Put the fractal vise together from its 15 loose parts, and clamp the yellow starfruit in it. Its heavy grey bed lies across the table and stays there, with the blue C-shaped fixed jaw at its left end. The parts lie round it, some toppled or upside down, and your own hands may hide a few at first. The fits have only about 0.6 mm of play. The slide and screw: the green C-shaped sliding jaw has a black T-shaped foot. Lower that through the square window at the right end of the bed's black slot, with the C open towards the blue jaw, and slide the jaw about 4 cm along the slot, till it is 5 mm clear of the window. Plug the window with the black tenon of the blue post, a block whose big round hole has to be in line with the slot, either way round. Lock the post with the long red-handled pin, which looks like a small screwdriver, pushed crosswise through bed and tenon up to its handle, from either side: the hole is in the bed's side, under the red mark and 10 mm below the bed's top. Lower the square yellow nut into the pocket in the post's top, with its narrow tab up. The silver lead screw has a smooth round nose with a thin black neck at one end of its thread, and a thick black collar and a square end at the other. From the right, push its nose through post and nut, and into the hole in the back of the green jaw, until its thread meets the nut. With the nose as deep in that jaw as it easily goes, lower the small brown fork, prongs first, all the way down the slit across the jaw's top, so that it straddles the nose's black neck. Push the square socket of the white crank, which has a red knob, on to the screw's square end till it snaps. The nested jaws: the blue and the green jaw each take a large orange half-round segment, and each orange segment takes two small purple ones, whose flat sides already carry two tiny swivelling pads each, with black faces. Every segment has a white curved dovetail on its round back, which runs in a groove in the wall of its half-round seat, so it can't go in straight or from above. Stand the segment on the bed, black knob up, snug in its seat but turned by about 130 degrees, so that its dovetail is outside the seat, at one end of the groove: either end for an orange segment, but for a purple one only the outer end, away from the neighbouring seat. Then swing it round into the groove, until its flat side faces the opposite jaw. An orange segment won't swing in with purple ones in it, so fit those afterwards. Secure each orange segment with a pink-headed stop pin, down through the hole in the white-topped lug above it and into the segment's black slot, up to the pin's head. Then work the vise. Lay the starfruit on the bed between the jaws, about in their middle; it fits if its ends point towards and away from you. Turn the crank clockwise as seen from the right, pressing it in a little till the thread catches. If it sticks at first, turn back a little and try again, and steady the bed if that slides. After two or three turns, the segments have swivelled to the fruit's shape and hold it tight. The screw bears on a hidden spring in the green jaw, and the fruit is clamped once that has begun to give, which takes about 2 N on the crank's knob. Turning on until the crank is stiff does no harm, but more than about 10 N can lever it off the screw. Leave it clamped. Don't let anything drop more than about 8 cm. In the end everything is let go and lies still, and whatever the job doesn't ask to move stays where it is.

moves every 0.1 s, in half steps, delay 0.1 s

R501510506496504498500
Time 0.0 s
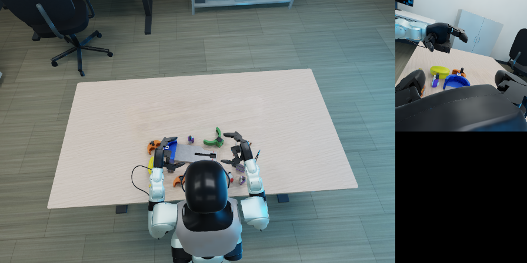C561 R522715350401502516514471595096e555732284 L476718350594506534471460587094e454736277

R505520511493508497500
R510542524486520492460
R514558534481526488460
R514570538476530484460
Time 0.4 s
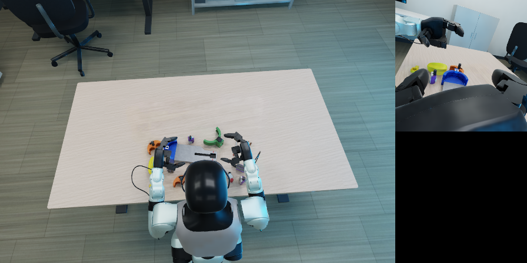C561 R523719353403506522520475595080e555733284 L476718350594506534471460587094e454736277

R515572540476532484474
R516574542476532484485
R516576542475534482494
R512552528483522487500
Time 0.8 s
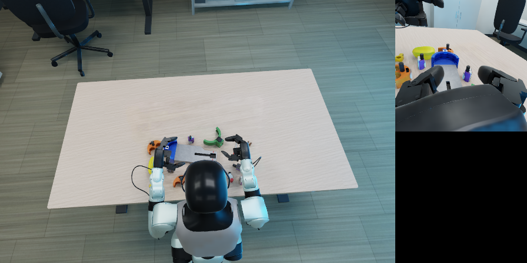C561 R526731359409518538536485592048e552733286 L476718350594506534471460587094e454736277

R511554526481522488500
R513560532480526487500
R510548527484522489500
R511550526483522487500
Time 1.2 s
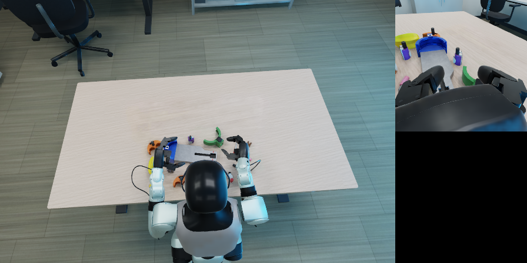C561 R527740365417528548548493587047e548734289 L476718350594506534471460587094e454736277

R511550526483522487500
R509544523484518489500
R510540520486516490500
R511534517489514490500
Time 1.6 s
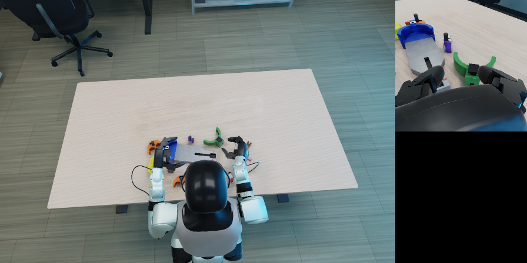C561 R529748369425538554558497582047e545733293 L476718350594506534471460587094e454736277

R509532518490514492500
R507528515490512492500
R506522513493510493500
R504516510494508494500
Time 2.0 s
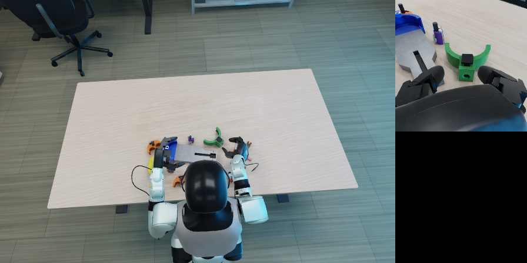C561 R530753371431544557564500577047e543733296 L476718350594506534471460587094e454736277

R503514508495506496500
R501512509495506496500
R502512511497506495500
R502510511497506495500
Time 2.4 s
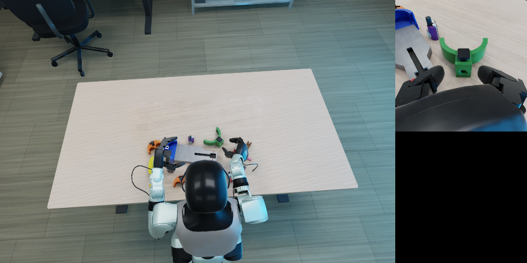C561 R531756372434547559567501574047e542733297 L476718350594506534471460587094e454736277

R501506506
R500502504
R498498504
R498496504
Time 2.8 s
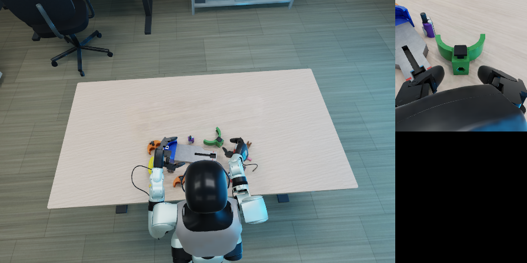C561 R531758373436549560569501572047e541732298 L476718350594506534471460587094e454736277

R496494505
R495494503
R497496502
hold
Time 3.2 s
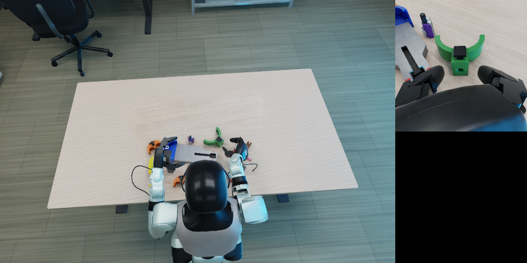C561 R531757373437549560569501572047e541732299 L476718350594506534471460587094e454736277

hold
R495500503
R493502507499500498500
R482510513498500497500
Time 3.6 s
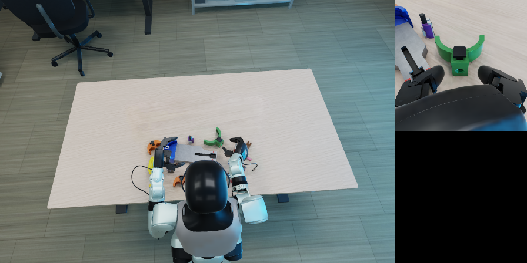C561 R531757374437549560569500572047e541732299 L476718350594506534471460587094e454736277

R477516516
R480516513498500497500
R485516509
R485514509
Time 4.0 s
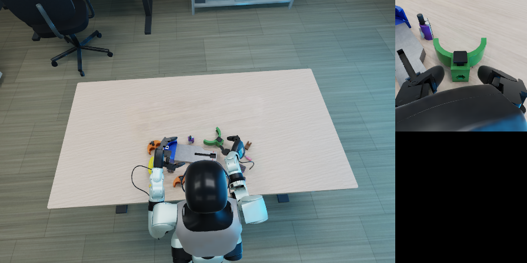C561 R528759376438551560569500572047e539731302 L476718350594506534471460587094e454736277

R486512511499498498500
R489510509
R491510508
R491510508
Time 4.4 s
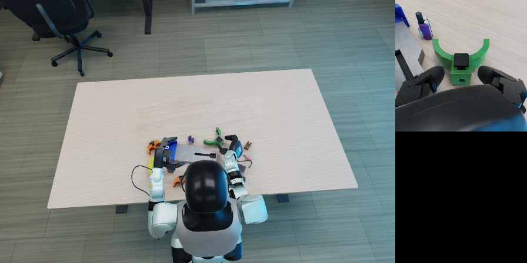C561 R525760378438552559568499573047e538730305 L476718350594506534471460587094e454736277

R488512507
R491510505
R493506504
R497502502498500501460
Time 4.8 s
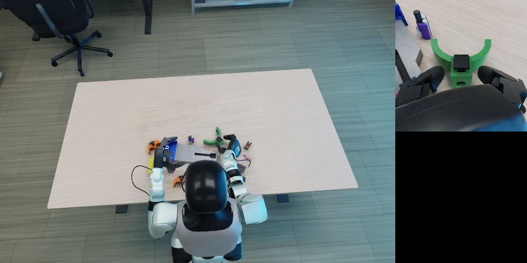C561 R524762379438552559568498573047e537729306 L476718350594506534471460587094e454736277

R496502500498500501460
R497502499499500503465
R497500499499500503474
R497500499499500503474
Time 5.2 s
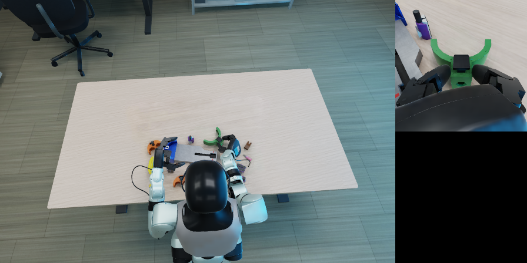C561 R524762380438552559568498573030e537729307 L476718350594506534471460587094e454736277

R497502499500500500474
hold
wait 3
R500494500
R500488500
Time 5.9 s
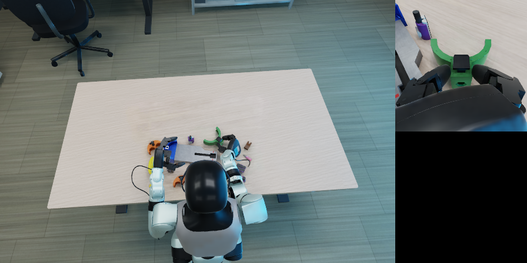C561 R524762380438552559568498573030e537729307 L476718350594506534471460587094e454736277

R499468494498496501490
R496450490501490502490
R492442484503480501490
R491444477503472498490
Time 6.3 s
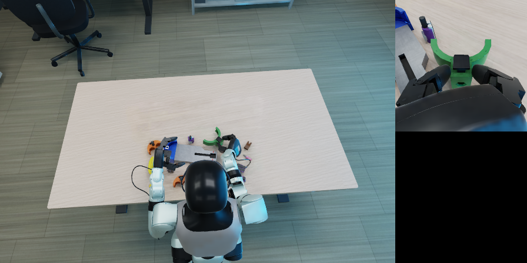C561 R523757378435552556566502575030e538729305 L476718350594506534471460587094e454736277

R489458471505466497490
R484470467504462500490
R481480465504460500490
R480486463504458500490
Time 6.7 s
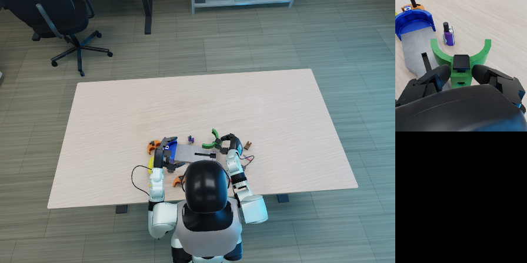C561 R522752373425552542550502587030e543731302 L476718350594506534471460587094e454736277

R480494463504460502490
R481496469504464502490
R486496478504474502490
R492498484504480502490
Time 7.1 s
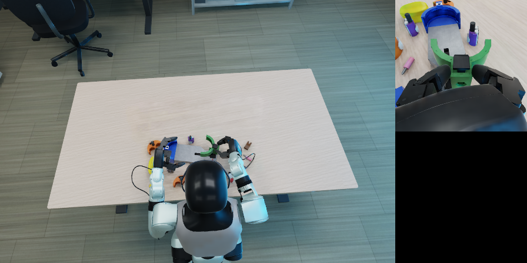C561 R519752366418552524529502596030e549731299 L476718350594506534471460587094e454736277

R493500485504484502490
R497502488503486501490
R497504488503486501490
R500502493503490501490
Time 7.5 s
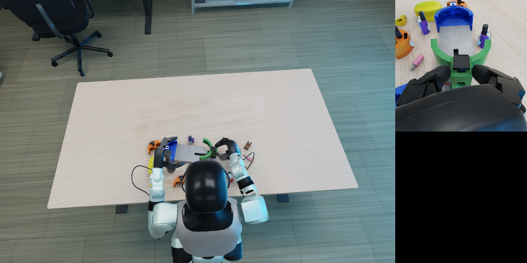C561 R517753363415551516519501598030e551731298 L476718350594506534471460587094e454736277

R501504494503492501490
R501506494502492499490
R504506495
R506502499
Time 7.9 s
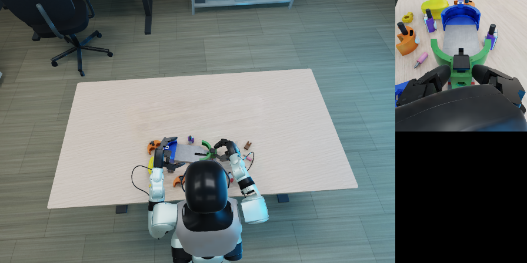C561 R516754362414551511513501599030e552731297 L476718350594506534471460587094e454736277

R507498500
R507498500
R506498501
R507498503
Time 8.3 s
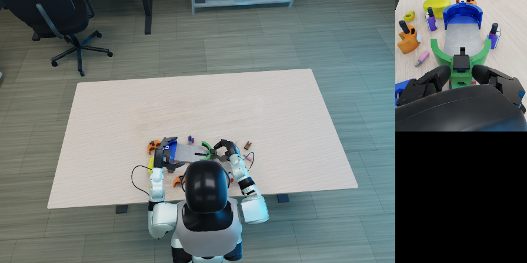C561 R516755361414551510512501599030e553731297 L476718350594506534471460587094e454736277

R505496504
R504496502
R504498502
hold
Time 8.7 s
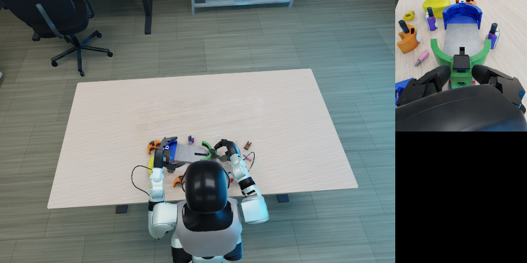C561 R516754362414551510512501599030e553731297 L476718350594506534471460587094e454736277

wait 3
R503502501499500503490
R503506501498500504490
R503510501
R502514499
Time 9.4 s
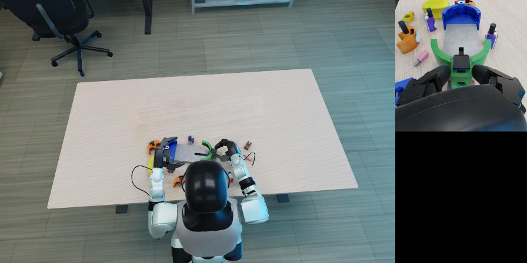C561 R517754362414550511513501599030e553731297 L476718350594506534471460587094e454736277

R500512500
R497510499
R497508499
R497508499
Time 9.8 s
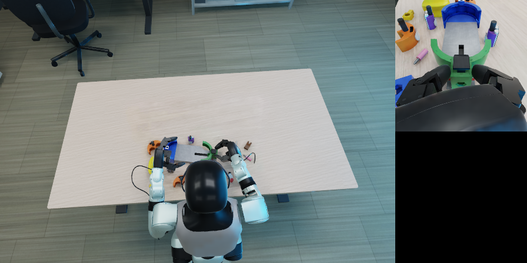C561 R517756362414549510512501599030e553731297 L476718350594506534471460587094e454736277

R499512498
R499518498
R500500500500500500490
R500500500
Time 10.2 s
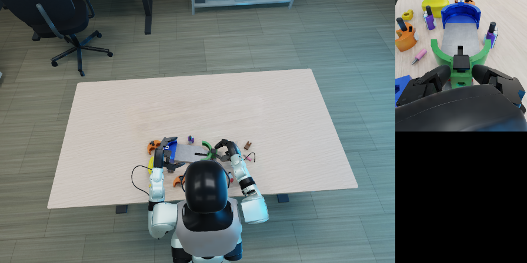C561 R517756363413549511512499599030e553731297 L476718350594506534471460587094e454736277

hold
hold
R501506494
R501508490496500500490
R500508488496504500490
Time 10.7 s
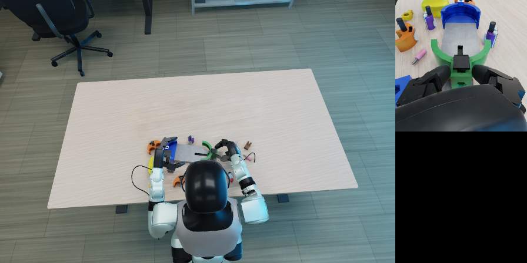C561 R517756362413549511512500599030e553731297 L476718350594506534471460587094e454736277

R497506488494506499490
R496506490496506498490
R497506495
R497506499499496498490
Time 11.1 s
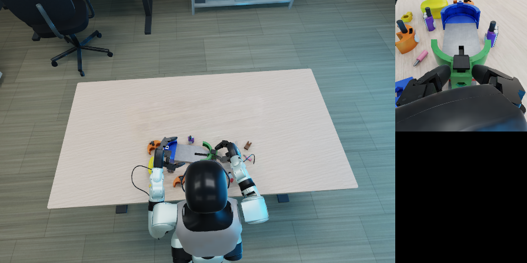C561 R517756361413548513515501599030e552731296 L476718350594506534471460587094e454736277

R499506503499492498490
R501506506499490498490
R504508507497490499490
R502508503497494499490
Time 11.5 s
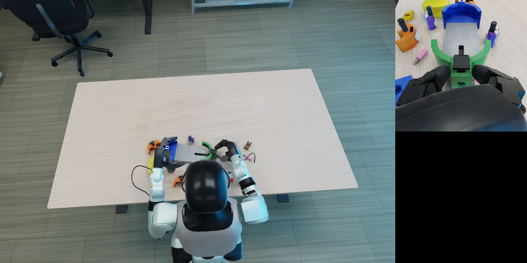C561 R517756362413549510511500599030e553731297 L476718350594506534471460587094e454736277

R503508498
R500508493497504499490
R499506491497506499490
R499506491497506499490
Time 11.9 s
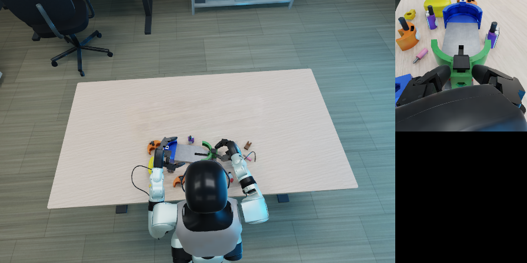C561 R517756363413549509510500599030e553731298 L476718350594506534471460587094e454736277

R499506494
R498506497
R498506497
R498506497
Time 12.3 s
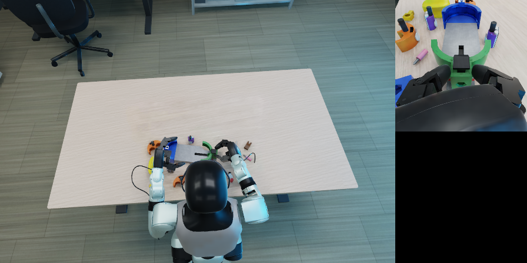C561 R517756362413548511512500599030e553731297 L476718350594506534471460587094e454736277

R500506496
R500506496
R500506496
R501506497
R501506497
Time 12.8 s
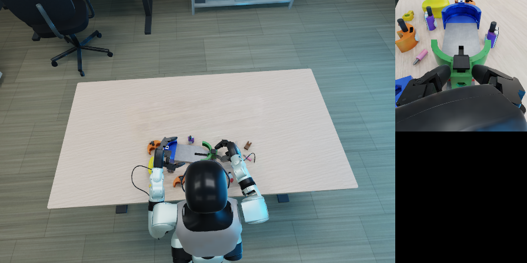C561 R517756362413548511512500599030e553731297 L476718350594506534471460587094e454736277

R501504497
R501504497
R501504497
R502504499
hold
R501504497
R502506496
R504504500497496499490
R507504503497492499490
R505504504497492499490
R504502507
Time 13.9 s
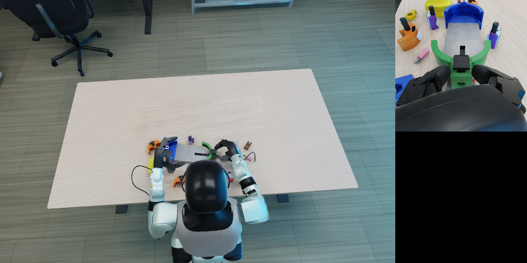C561 R517756362413549508509500600030e553731298 L476718350594506534471460587094e454736277

R502502503498506501490
R499502498497510499490
R497502495500514500490
R496504490499514498490
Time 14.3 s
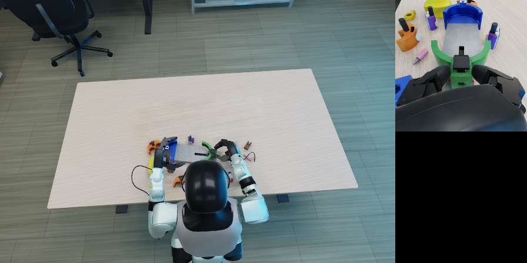C561 R517756362413548510511500599030e553731298 L476718350594506534471460587094e454736277

R497502492499508498490
R500502493
R504502500499496498490
R508502505500492500490
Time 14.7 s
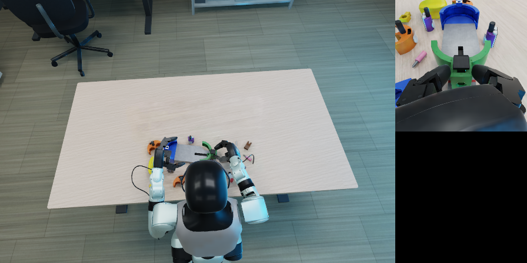C561 R516756361414548514516500599030e552732296 L476718350594506534471460587094e454736277

R508504505497494499490
R507504503
R504502502
R503502501
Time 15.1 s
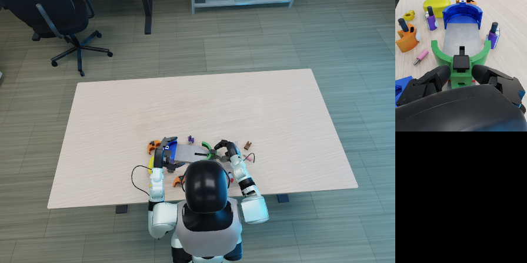C561 R517756362413549510512500599030e552731297 L476718350594506534471460587094e454736277

R503504501
R504504500
R506502501
R503502501
R504504502
R505504504
R506504501500506500490
R507504496500512500490
